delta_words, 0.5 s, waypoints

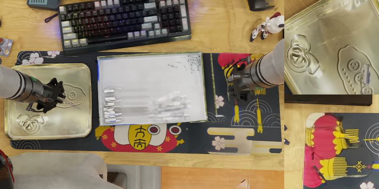R 207 626 83, 0 100 0, 5 0 -100, 18. L -252 651 55, 7 100 -4, 47 0 88, 8. Camera 714, -4 99 10, 100 4 0

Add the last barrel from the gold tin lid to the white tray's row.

R right 12 up 2 tipaway 0 open 1 L right 2 ccw 2 close 8
